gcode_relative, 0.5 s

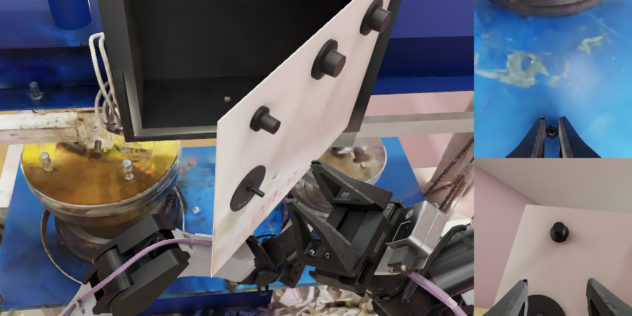R 27 -97 611, 26 65 72, 80 -56 22, 41. L 292 -179 14, 53 -36 -77, -56 -83 0, 10. Camera -248 2 970, 66 -6 -75, -5 -100 5

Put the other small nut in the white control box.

T1 G91 G1 X0.0 Y0.0 Z0.0 A0.0 B0.0 C0.0 S42.1
T2 G91 G1 X2.2 Y-3.6 Z18.3 A-0.2 B-0.2 C0.3 S0.0
